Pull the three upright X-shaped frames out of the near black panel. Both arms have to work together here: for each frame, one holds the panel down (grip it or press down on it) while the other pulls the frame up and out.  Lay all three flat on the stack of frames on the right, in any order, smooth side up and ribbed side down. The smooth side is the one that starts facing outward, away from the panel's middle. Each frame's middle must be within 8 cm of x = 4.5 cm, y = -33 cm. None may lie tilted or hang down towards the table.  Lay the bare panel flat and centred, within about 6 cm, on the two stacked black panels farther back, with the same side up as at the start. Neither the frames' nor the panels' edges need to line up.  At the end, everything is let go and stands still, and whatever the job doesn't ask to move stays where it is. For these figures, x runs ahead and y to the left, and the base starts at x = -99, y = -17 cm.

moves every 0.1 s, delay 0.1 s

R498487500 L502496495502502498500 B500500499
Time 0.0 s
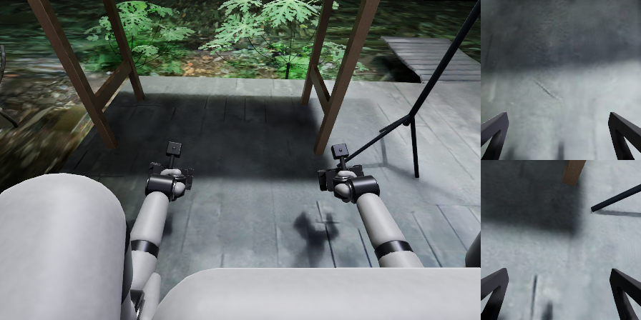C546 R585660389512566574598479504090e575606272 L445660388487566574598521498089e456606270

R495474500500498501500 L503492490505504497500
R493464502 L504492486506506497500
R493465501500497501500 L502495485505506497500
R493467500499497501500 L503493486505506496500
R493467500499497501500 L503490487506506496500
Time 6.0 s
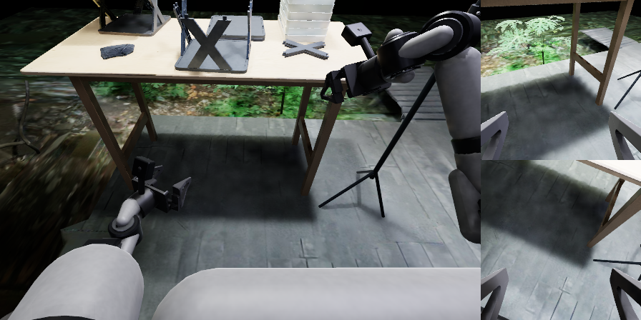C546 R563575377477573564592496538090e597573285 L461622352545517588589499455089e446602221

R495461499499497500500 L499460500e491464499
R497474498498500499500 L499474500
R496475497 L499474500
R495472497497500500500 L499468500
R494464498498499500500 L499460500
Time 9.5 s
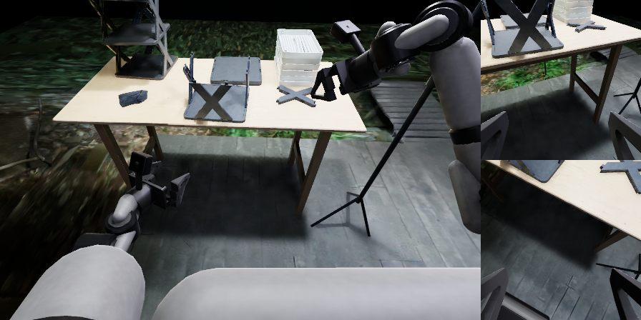C547 R551572381469575558589500546090e593568293 L457617356544518588590500455089e439598225

B515488507
B515488507
B516488507
B516489507
B516489507
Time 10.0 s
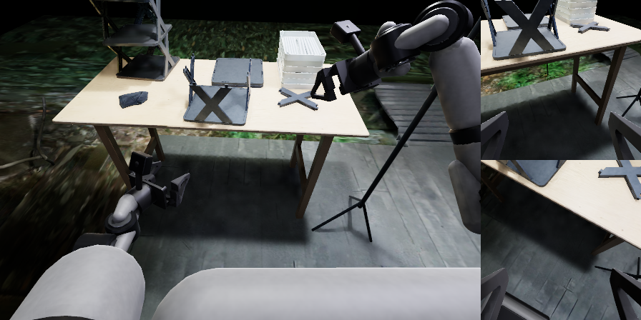C546 R549578380469575558589500546090e590573292 L454622355544518588590500456089e436604224

B516489507
B515488507
B515488507
B515488507
B515488507
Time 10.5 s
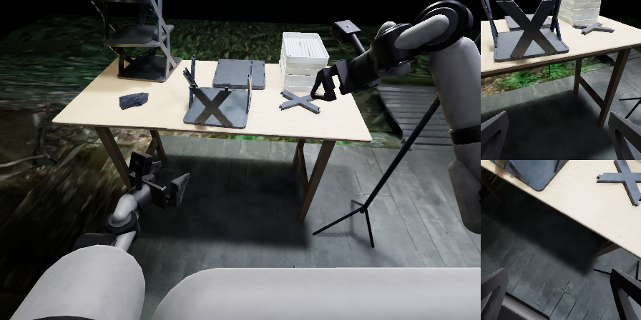C546 R556574381469575558588500548090e599569293 L462618355543518589590500457089e445600223

B516488507
B516488507
B516488507
B516488507
B515489507
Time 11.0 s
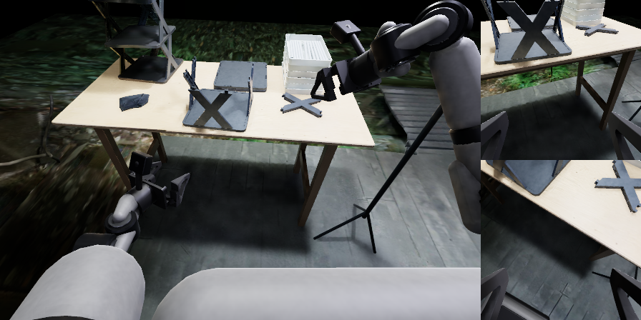C546 R554575382469575558588500547090e596570294 L459619357543518588590500456089e442601225

B515489507
B515489507
B515488507
B516488507
B516488507
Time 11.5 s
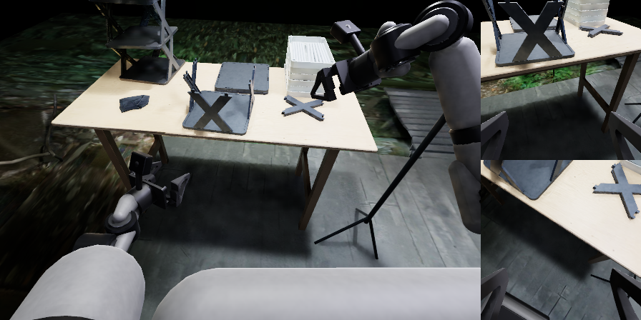C546 R552575378469575558588500547090e595570290 L458619352543518588590500456089e441601221

B516488507
B516488507
B515488508
B515488507
B515488507
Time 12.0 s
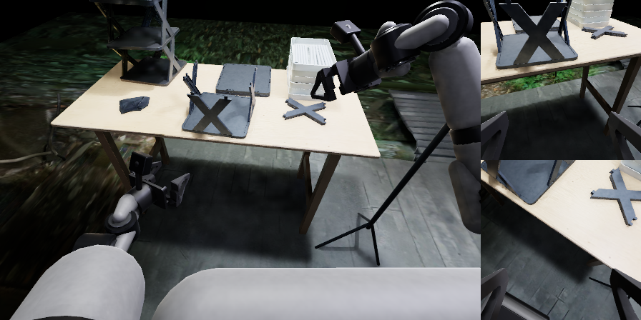C546 R552575381469575558588500547090e594571293 L458619356544518588590500456089e440601225

B516488507
B516489507
B516489507
B515489507
B515488507
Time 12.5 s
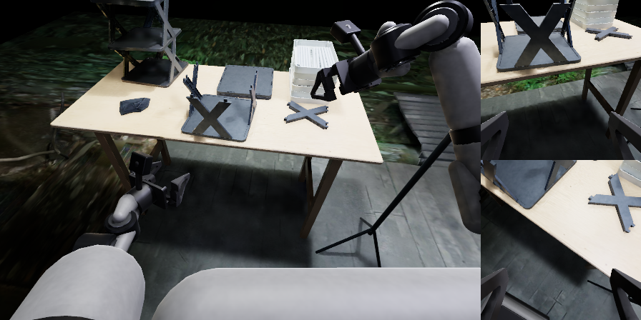C546 R553576383469575558589500546090e595571295 L459620359544518588589500455089e440602228

B515488507
B515488508
B516488507
B516488507
B516488507
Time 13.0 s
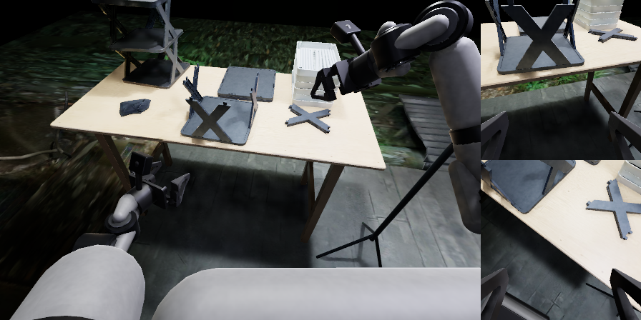C546 R552575380469575558588500547090e595571292 L458619355544518588590500456089e440601223

B516488507
B515488507
B515488507
B515488507
B515489507
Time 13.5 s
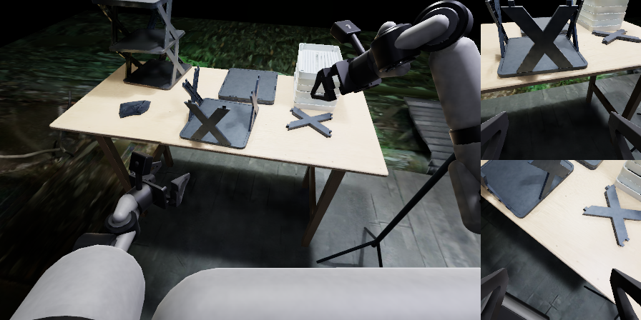C546 R553576378470575559589500546090e594572290 L458620354544518588589500455089e440602223

B516489507
B516489507
B516488508
B515488508
B515488507
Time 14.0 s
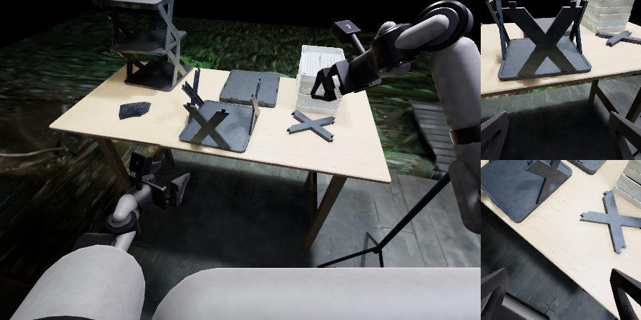C545 R549577381469575558588500548090e593573294 L455622355543518589590500457089e439603224

B515488507
B515488507
B515488507
B516488507
B516488507
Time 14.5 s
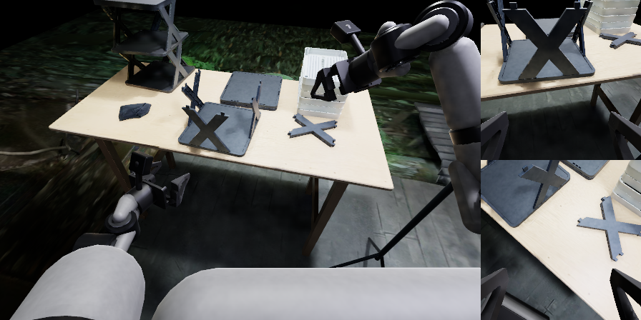C545 R557573380470575559589500545090e597569291 L462617356545518588589500454089e442599225

B516488507
B515488507
B515488507
B515488507
B515489507
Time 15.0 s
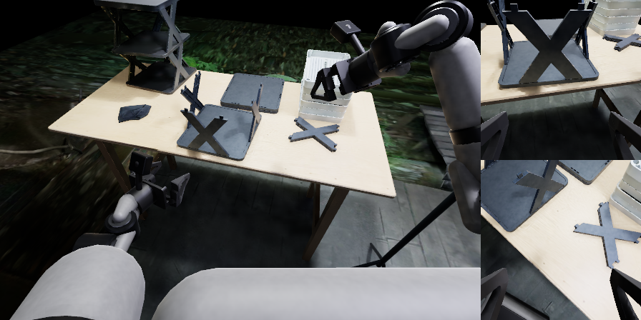C546 R555570381471575559589500545090e595566293 L460614359546518587589500454089e439596228

B515489507
B515489507
B515488507
B516488507
B516488507
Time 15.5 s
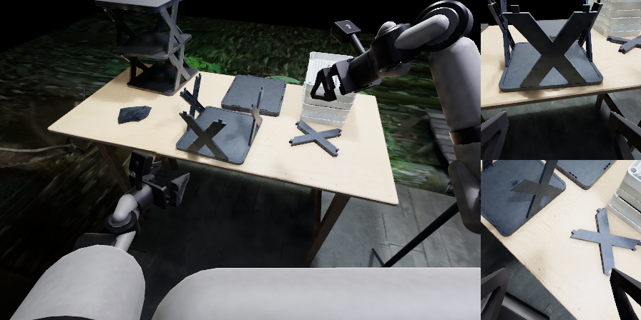C546 R554575380470575559589500545090e594570291 L459619356545518588589500454089e439601225

B516488507
B515488507
B515488507
B515488507
B515488507
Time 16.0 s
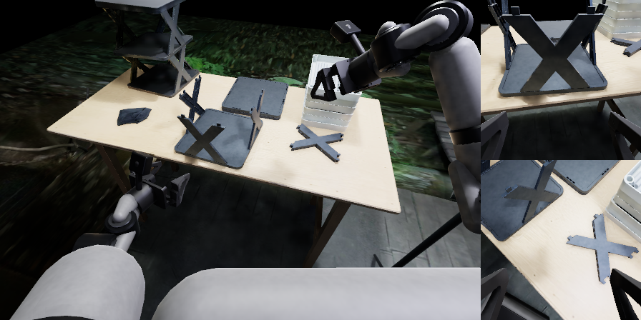C546 R554573381469575558588500547090e596569293 L459618356544518588590500456089e442599225

B515488507
B515488507
B515488507
B516488507
B516488507
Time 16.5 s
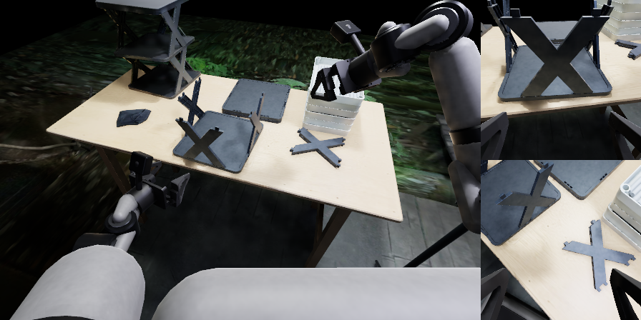C546 R558577378469575558588500547090e600572290 L464621353543518588590500456089e446603221

B516488507
B515489507
B515489507
B515489507
B515488507
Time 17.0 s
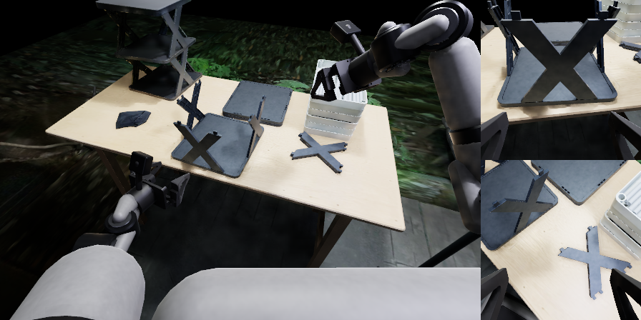C546 R549577383469575558588500547090e592572295 L455621358543518588590500456089e438603226

B515488508
B515488508
B515488507
B515488507
B516488507
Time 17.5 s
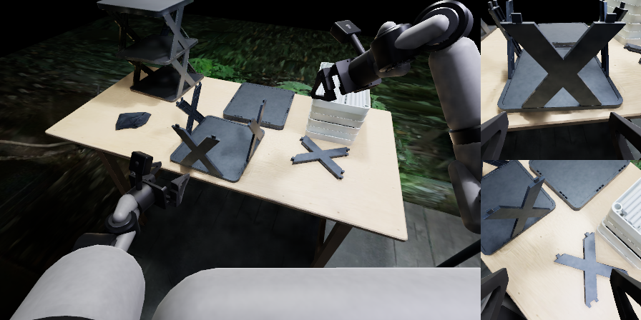C546 R553574379469575558588500547090e596570292 L459619354543518588590500456089e442600223

B516488507
B516488507
B515488507
B515488507
B515488507
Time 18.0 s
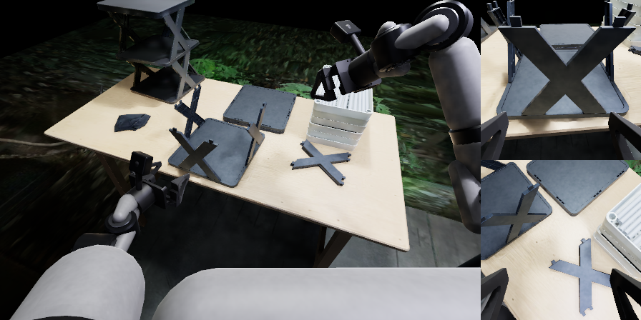C546 R557574382468575558588500548090e600569295 L462618356542518589590500457089e446600224

B515488507
B515488507
B515488507
B515489507
B515489507
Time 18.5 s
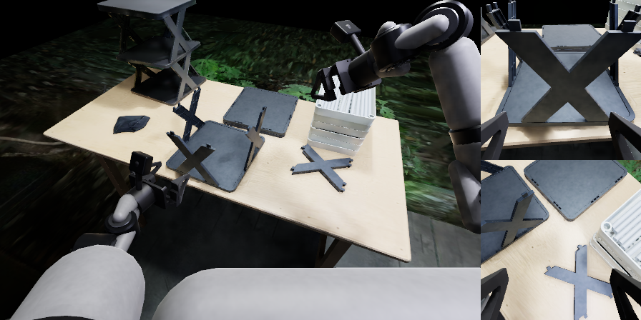C546 R553574382469575558588500547090e596569295 L459618357543518588590500456089e442600226

B515489507
B511491505
B507494503
B504496501
hold
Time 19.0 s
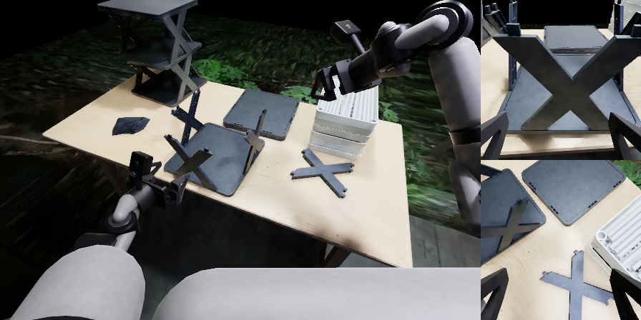C546 R552574379469575558589500546090e594570292 L457619355544518588590500455089e439601224

hold
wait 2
R486503497499496499492 L506503506501500499493
R472507495498493499492 L512508511503500498493
R463509493497492499485 L513510515503500498500
R474503497499495500485 L507503512
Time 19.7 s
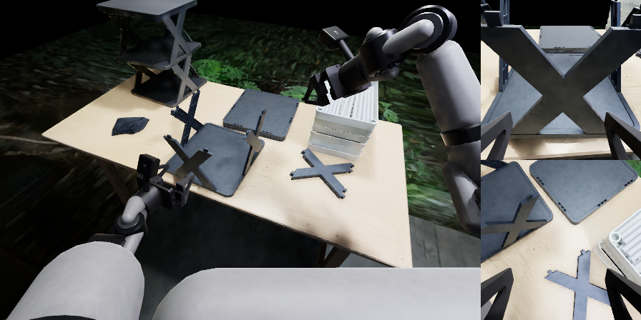C546 R545577377467577555586500552078e592570292 L461622357545516588589498454082e440602226

R475504497499495499485 L506500512502499500500
R471507496498494498485 L507501514503499500500
R463509494498493498485 L509504515
R475504497499496499485 L504501511
R476504497498496499485 L503497511
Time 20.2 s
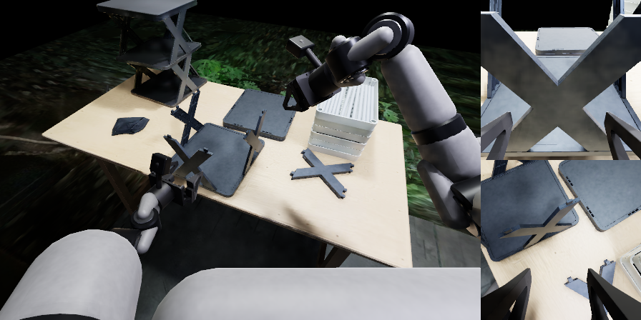C546 R530581375463579549579500561046e586570296 L465625362545513588589499454082e442604232

R471507495498494498485 L504498512
R464508494498493498485 L505499513
R474504496499495500485 L502498510
R476504498499496500486 L500498505501499500492
R471507496498494499489 L500499502500499499492
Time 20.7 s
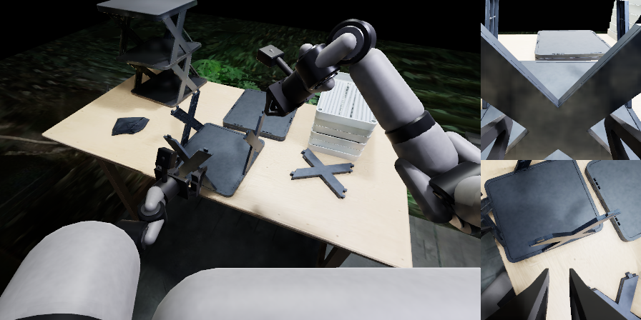C546 R517585372461581543573499568014e580570299 L468625367545512588589500455080e443605236

R462509493497492499492 L499500501500500499485
R473502496499494500500 L499500501500500500485
R478501499500496500500 L499499501500500500485
R479504498499496499500 L499497501500500500485
R478505496498495499500 L500498501500500500485
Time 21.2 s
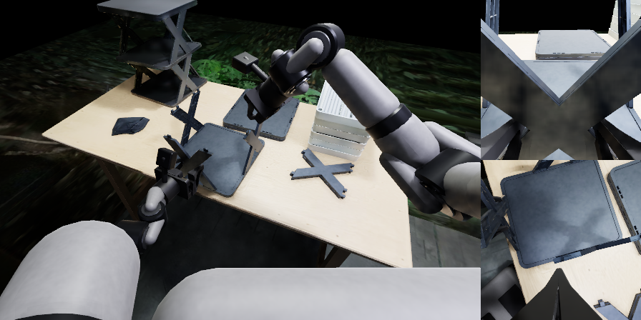C546 R504589370460583537567499574000e575566303 L467625367545513589589499455059e443605236

R482501497499496500500 L500498501500500500485
R487499500500498500500 L500498501500500500492
R488502499499498500500 L500499500500500500485
R489503498e499489503 L500499500500500500492
R492500499499498501500e502488503 L500499500500500500492
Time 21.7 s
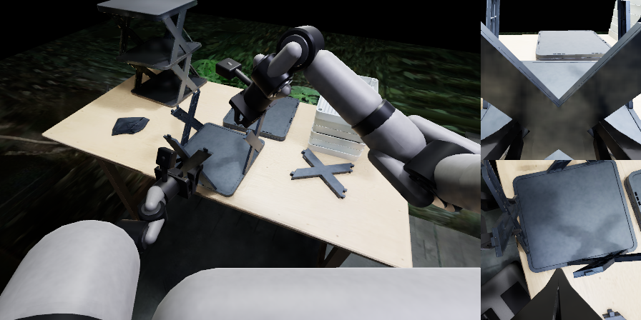C546 R496591369458585534563500578000e572564305 L467625367545512589589499455056e443605237

R495499499 L500501500500500500492
R496501501499499500500 L500502500
R494502501 L500504500
R493501500500499500500 L500504500
R494500499e501489502 L500504499
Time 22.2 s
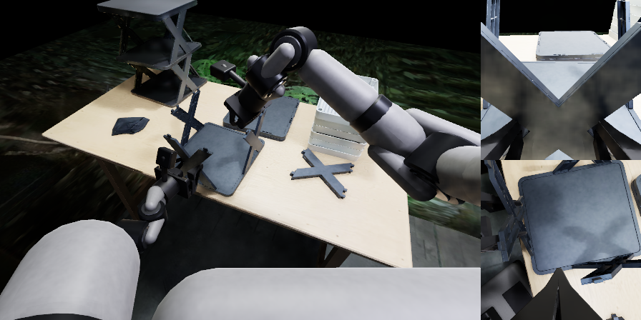C546 R494592369458585532561500579000e571561306 L467625368545512589589500455056e443605237

R498500500e503489502 L499504499
R502498501 L500504499
R503499502 L500504499
L499504499
L500503499
